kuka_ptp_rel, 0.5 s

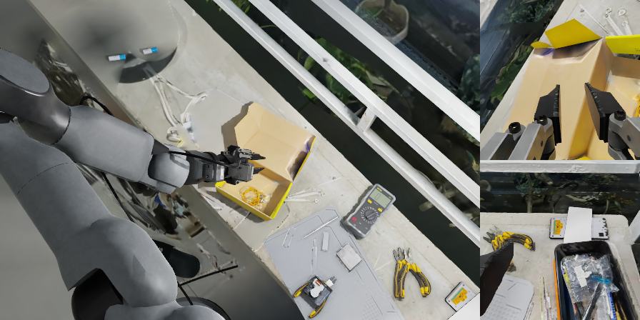R joints -89 40 23 137 56 -30 35, 426 -211 201, 82 12 -56, 14 -99 0, 100. L joints 43 9 47 -120 -39 -3 -21, 371 379 115, 74 -14 -66, -56 -67 -49, 22. Camera 100 84 1146, 21 30 -93, 82 -57 0

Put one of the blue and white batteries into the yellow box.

L: PTP_REL {A1 7.26, A2 5.12, A3 -7.77, A4 8.20, A5 6.92, A6 -4.92, A7 9.45}
L: GRIP(22.0)
